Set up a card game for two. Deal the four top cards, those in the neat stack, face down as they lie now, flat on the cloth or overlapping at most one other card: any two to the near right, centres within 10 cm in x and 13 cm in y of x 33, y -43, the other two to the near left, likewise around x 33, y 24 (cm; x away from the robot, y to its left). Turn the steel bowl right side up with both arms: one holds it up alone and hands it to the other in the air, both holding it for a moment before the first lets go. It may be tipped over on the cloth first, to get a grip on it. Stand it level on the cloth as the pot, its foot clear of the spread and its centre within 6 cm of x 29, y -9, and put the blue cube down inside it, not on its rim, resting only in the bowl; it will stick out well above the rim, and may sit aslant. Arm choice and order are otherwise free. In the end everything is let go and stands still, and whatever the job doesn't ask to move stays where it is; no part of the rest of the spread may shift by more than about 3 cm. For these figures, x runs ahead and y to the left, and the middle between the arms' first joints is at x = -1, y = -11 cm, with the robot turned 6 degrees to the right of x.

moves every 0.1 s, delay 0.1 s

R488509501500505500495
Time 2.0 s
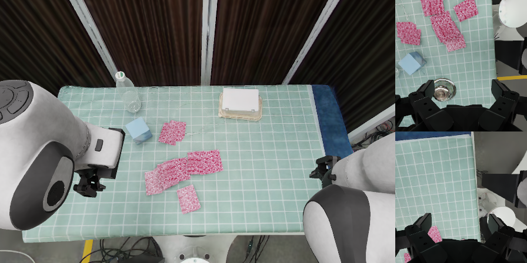C567 R569647269500600499488499401085e555562152 L445644286500600502491502400085e431563166

R477517503500510500495
R469524504500512500493
R471523505500512500500
R473520505500512500491
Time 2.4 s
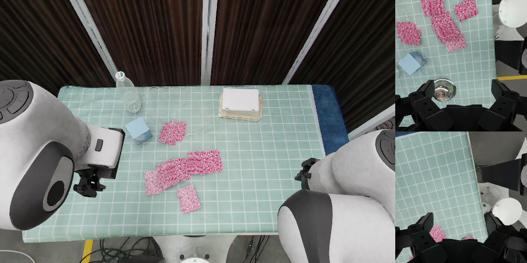C567 R558654270500600499472499404076e554561154 L445644286500600502491502400085e431563166

R472520504500511500495
R472521504500511500492
R472522504501512500500
R472522505501512500493
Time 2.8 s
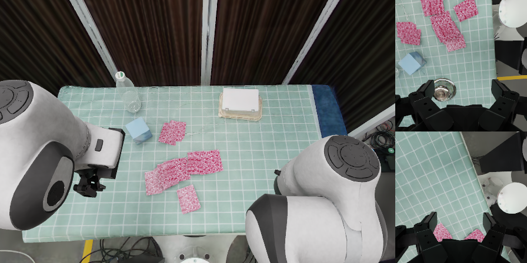C567 R547663271500600499455499410066e552560159 L445644286500600502491502400085e431563166

R471521504500512500500
R472521504500512500491
R472521505500511500495
R472521504500511500492
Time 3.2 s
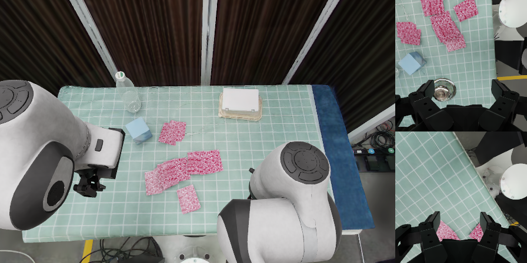C567 R535671272500600499440500420057e550557166 L445644286500600502491502400085e431563166

R472521504500512500500
R471521505500512500493
R471521505500512500500
R472521505500512500491
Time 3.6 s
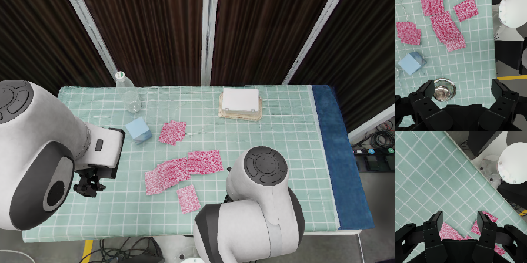C567 R523680273500600499427499432048e549556176 L445644286500600502491502400085e431563166

R473521505500512500495
R472521504500511500492
R472521505500511500500
R473521505500512499493
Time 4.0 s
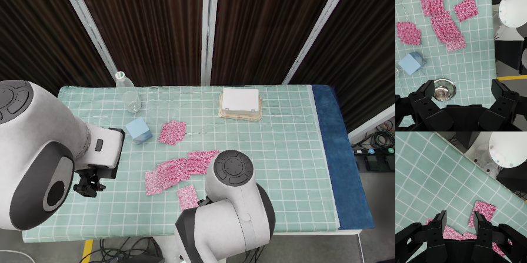C567 R512689275500600499416499446038e547555189 L445644286500600502491502400085e431563166

R473521505500512499500
R473523505501511500492
R474524505501510500500
R486516504500506500500
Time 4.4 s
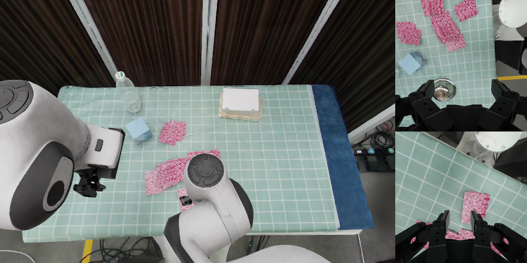C567 R501698276500600500408500460030e547556203 L445644286500600502491502400085e431563166

R489514504500503500500
R490513504500504500500
R485518501500504500500
R491512502
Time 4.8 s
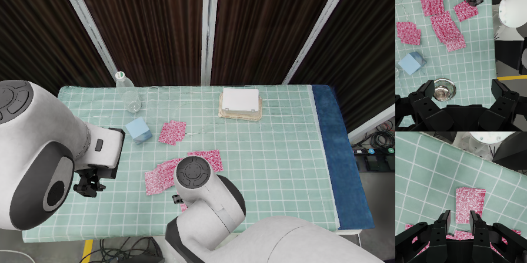C567 R495704276500600499406499466030e549559213 L445644286500600502491502400085e431563166

R496507504501501500496
R495507502500502499500
R492510500
R494509502500501500500e491505508
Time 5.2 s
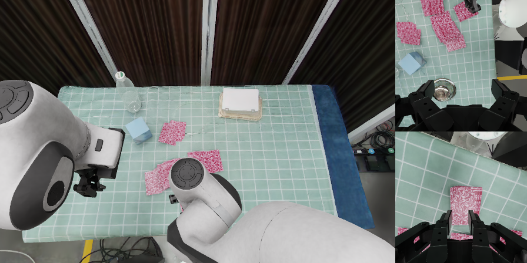C567 R493708277500600499405500467026e548561219 L445644286500600502491502400085e431563166

R497507503501502500500e489502502
R494506500
R495506499
R498507503500501500500
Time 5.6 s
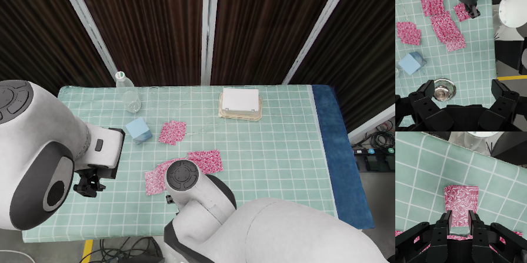C567 R492710277500600500405500469026e546562221 L445644286500600502491502400085e431563166

R498505502
R497501500
hold
hold
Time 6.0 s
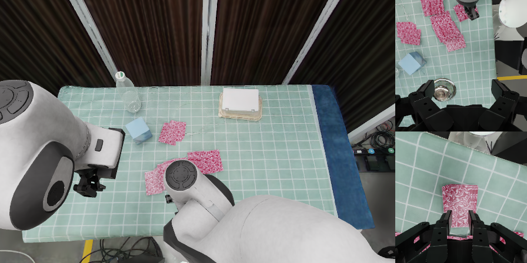C567 R491711278500600500405500470026e544563222 L445644286500600502491502400085e431563166

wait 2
R501503500
R501506500
R500507500
R499508499
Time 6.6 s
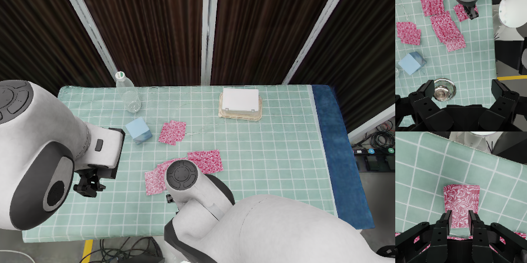C567 R492713277501600500405500470026e544563223 L445644286500600502491502400085e431563166

R500508500
R500507500
R499507500
R500507501500499501500e488503499
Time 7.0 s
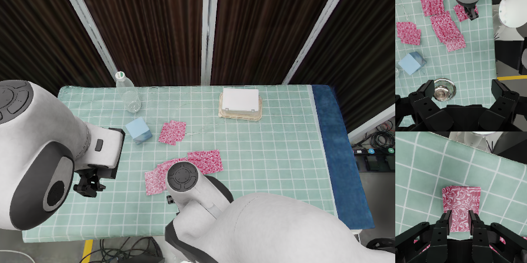C567 R492715277501600500405500470026e542564224 L445644286500600502491502400085e431563166

R500507500e486503498
R498507499
R500507499
R502507502
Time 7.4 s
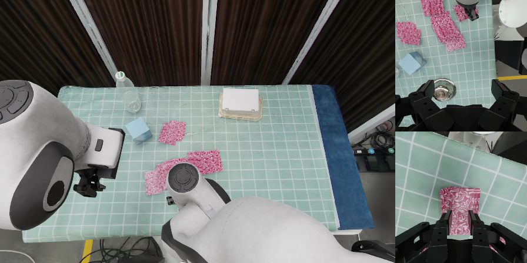C567 R492717277500600499405500469026e538565224 L445644286500600502491502400085e431563166

R500506501
R498504501e488502497
R499504501e486502495
R498504499
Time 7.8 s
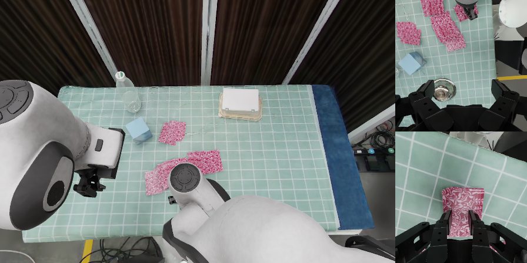C567 R492719277500600500405500469026e537566224 L445644286500600502491502400085e431563166

R499505500
R502505502
R500505501
R499504500e490503497
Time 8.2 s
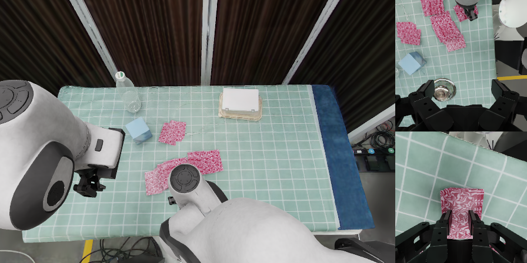C567 R492720277500600500405500469026e534567223 L445644286500600502491502400085e431563166

R500505500e488503497
R500500500
R500500500
hold
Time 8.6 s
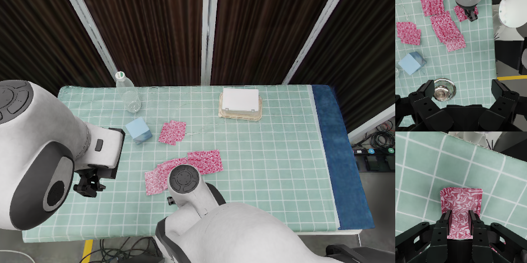C567 R492720277499600500405499469026e532567222 L445644286500600502491502400085e431563166

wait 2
R500499500
R500497500
R500497500500500500518
R500497500500500500518
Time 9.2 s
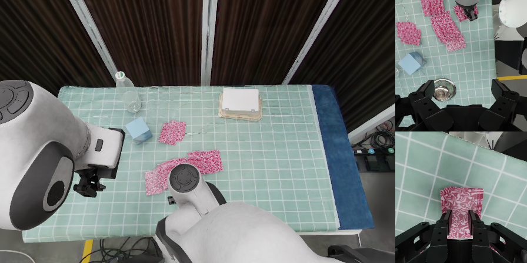C567 R492719278500600500405500469029e532566222 L445644286500600502491502400085e431563166

R500500499500500500533
R500502499500500500525e493501496
R500504500500500500533e491502497
R499507500500500500525
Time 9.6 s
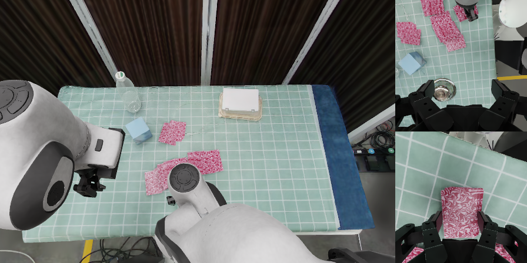C567 R492719277500600499405500469062e531566221 L445644286500600502491502400085e431563166

R500508501501500500517
R502508502501500500508
R500504501
hold
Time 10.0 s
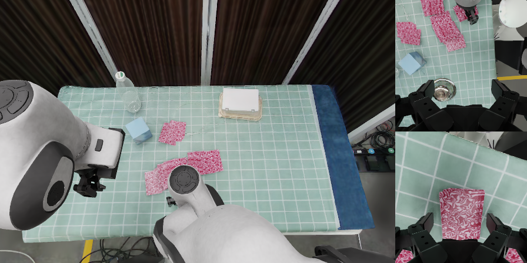C567 R492722277500600500405500469079e529568222 L445644286500600502491502400085e431563166

hold
hold
hold
R500500500500500501460
R500500500500500501460
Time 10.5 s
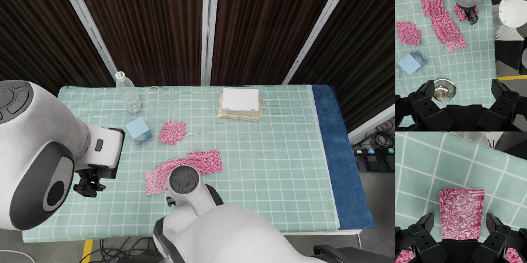C567 R492722277500600500405500469075e529568222 L445644286500600502491502400085e431563166

R501501500500500500460
R500500500500500500468
R500500500500500500476 L507508499500505500500
R501501500500501500481 L514516498500510500500
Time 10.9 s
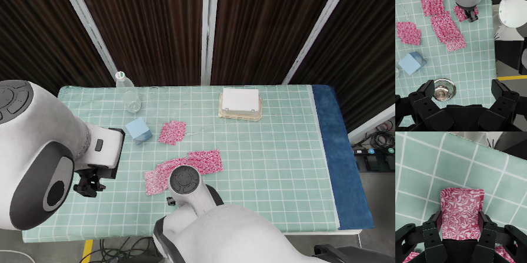C567 R492722277499600500405499469053e529568222 L445645285500600502488502401085e430563167

R501501500500500500481 L518522497500511500491
R500501500500500500481e494501496 L517521499500510500491
R505486500e504492487 L515518499500510500489
R508472500 L516518499500510500500
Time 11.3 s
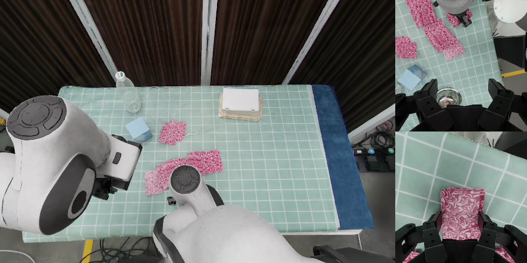C567 R492721278500600500405500469053e531566220 L452653284499600502472501404075e429562169

R508471500 L510512499500507500500
R517476501 L509512500500506499500
R524484501 L511513499500508499500
R524484502 L512514499500507500500
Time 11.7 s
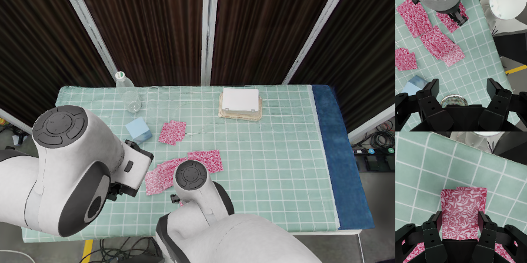C567 R498712278500600500405500469053e537562214 L457659283500600502461501408072e428561171

R526487502 L513515499500508500492
R528497501 L514516499500510500492
R535502502 L517521498499511500490
R535500504 L518521498500511500500
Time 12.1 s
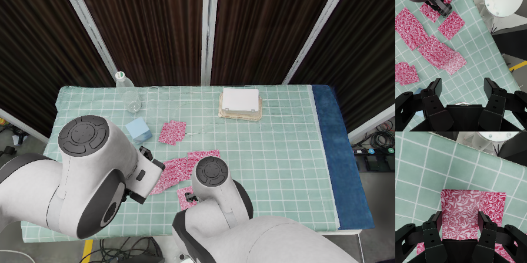C567 R511710279500600500405500469053e543559212 L463666282499600501448501415063e427559176

R533498503 L517519499500510500492
R533499503 L516519498500510500495
R534500503 L516520498499511500492
R533499503 L517520499500511499500
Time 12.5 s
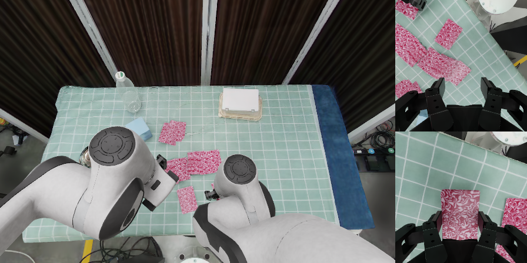C567 R525710281500600500405500469053e547559212 L469673281499600501435500424054e428557183

R533499503 L517520498500511499492
R533499503 L517520498500511500500
R534500503 L517520498500511500493
R533500503 L518520499500511500500
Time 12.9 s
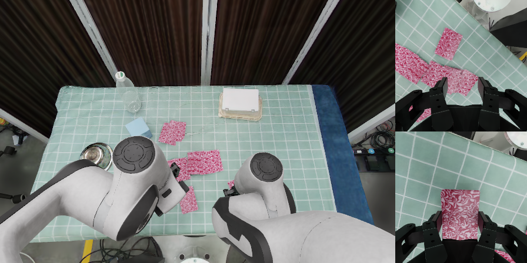C567 R540710282500600500405500469053e551558212 L476682280499600501423500436046e431555191

R533499503 L517520498500511500492
R532499503 L517520498500511500495
R533499503500500500490 L516520499500510500492
R533500503 L515521499499510500500
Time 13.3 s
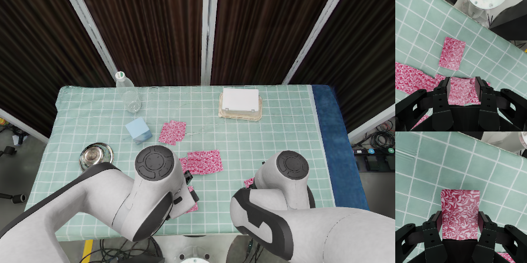C567 R554711283500600500405500469053e555558214 L483690279499600501414500450036e436554200

R533502503 L514522499499510500494
R531504504 L513521500500508500500
R518503503 L508513500500504500500
R512508503 L506511500500503500500
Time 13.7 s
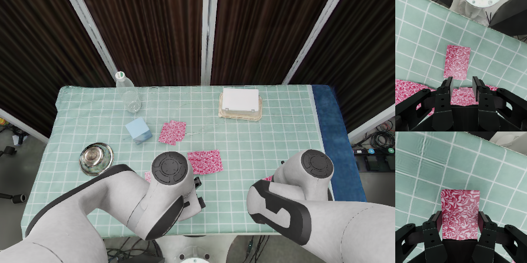C567 R566712284500600499405500469053e556559217 L488698278499600501408500460030e441554209

R509512502 L505511500500503500500
R513514503 L506514500500503500500
R509509503 L505512501500503500500
R503506503 L504508501500503500495
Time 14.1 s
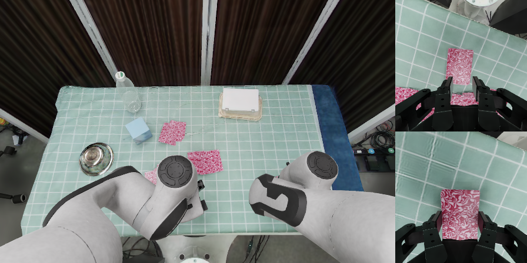C567 R571717284500600499405500469053e555562222 L489702278499600500407500464030e444555214

R502507501 L504508500500502500495
R503509501 L504509500500502500500
R502507502 L504508501
R501505503 L503507501500502500500
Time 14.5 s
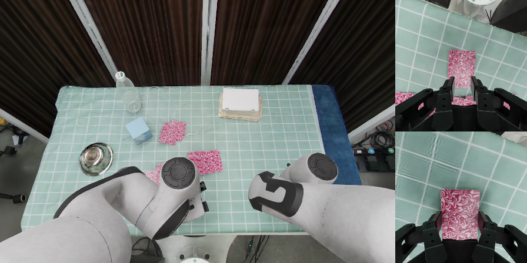C567 R572720284500600499405500469053e554563226 L491705278499600500406499466025e446556217

R501506502 L503507500
R502506502 L503507500500502500500
R501503502 L502504500
R500499502 L501501501
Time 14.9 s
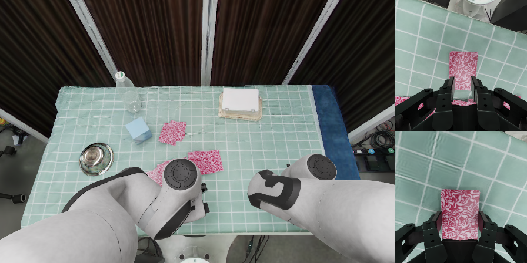C567 R572722284500600499405500469053e554565228 L491707277499600500405499469025e447557219

R499498501
R499498500
R499498500
R499498500
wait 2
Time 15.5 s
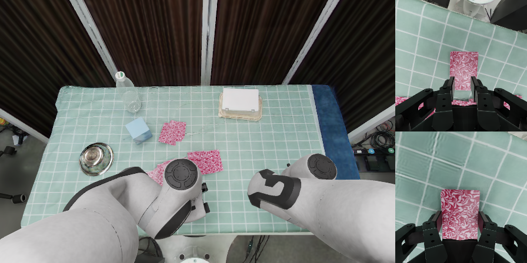C567 R572722285500600500405500469053e554565228 L491707278499600501405500469025e447557220

hold
hold
R499500500500500500515 L500506500
R500500500500500500515 L500511500
R500500500500500500515 L500515501500501500500
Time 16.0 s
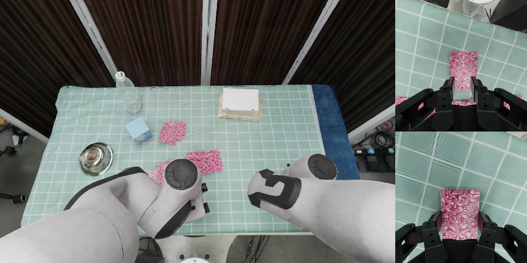C567 R572722285500600500405500469060e554565228 L491709277499600500405499469025e448557221

R500500500500500500508 L500514501501502500500
R500494500 L499512501
R500488500 L499513501500501499500
R500484500 L499510500
